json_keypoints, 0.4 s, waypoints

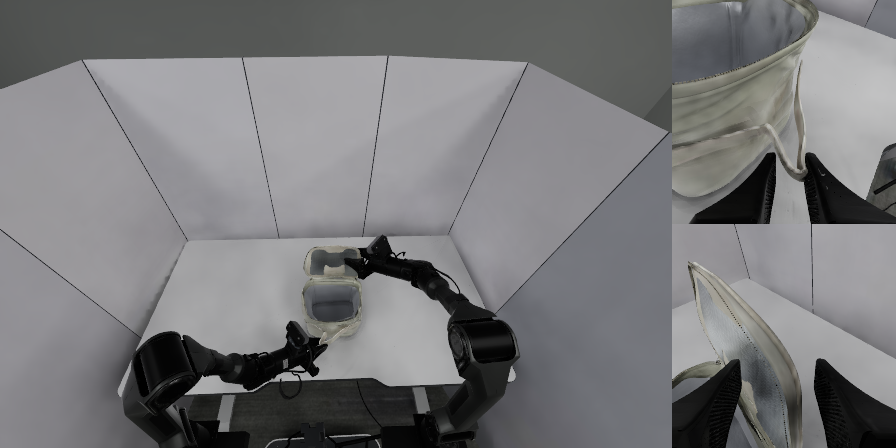R 423 -114 236, 54 78 -32, 79 -60 -15, 48. L 212 -11 86, 45 -75 -48, -80 -58 16, 19. Camera -89 -34 904, 70 -3 -71, -3 -100 1
{"right": {"points": [358.8, -207.4, 273.7, 396.3, -93.0, 240.6, 450.1, -134.0, 230.6]}, "left": {"points": [157.8, 79.8, 143.5, 196.2, -21.8, 89.0, 227.3, 0.8, 82.7]}}

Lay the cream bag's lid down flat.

{"right": {"points": [369.1, -214.3, 277.7, 408.6, -99.9, 247.2, 461.1, -141.3, 235.5]}, "left": {"points": [157.7, 79.9, 143.5, 201.1, -18.2, 87.9, 222.3, -2.8, 83.7]}}
